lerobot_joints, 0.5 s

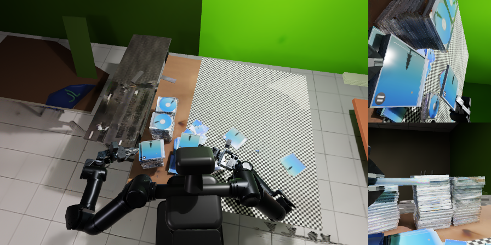R joints 24 -42 10 -123 -119 31 2, 314 -68 186, 50 86 -6, -4 -5 -100, 10. L joints 47 51 32 -113 36 1 -65, 305 334 180, 37 -83 -41, -91 -40 0, 0. Camera -170 34 1365, 49 0 -87, -2 -100 -1
{"right_j1.pos": 24.5, "right_j2.pos": -41.8, "right_j3.pos": 10.4, "right_j4.pos": -122.8, "right_j5.pos": -118.8, "right_j6.pos": 31.4, "right_j7.pos": 1.6, "right_grip.pos": 10, "left_j1.pos": 47.3, "left_j2.pos": 51.3, "left_j3.pos": 32.3, "left_j4.pos": -113.4, "left_j5.pos": 35.8, "left_j6.pos": 1.3, "left_j7.pos": -64.6, "left_grip.pos": 0}

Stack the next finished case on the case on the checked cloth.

{"right_j1.pos": 35.6, "right_j2.pos": -44.6, "right_j3.pos": -0.9, "right_j4.pos": -121.2, "right_j5.pos": -119.9, "right_j6.pos": 30.4, "right_j7.pos": 7.9, "right_grip.pos": 0, "left_j1.pos": 47.1, "left_j2.pos": 51.4, "left_j3.pos": 32.3, "left_j4.pos": -113.4, "left_j5.pos": 35.7, "left_j6.pos": 1.3, "left_j7.pos": -64.6, "left_grip.pos": 0}
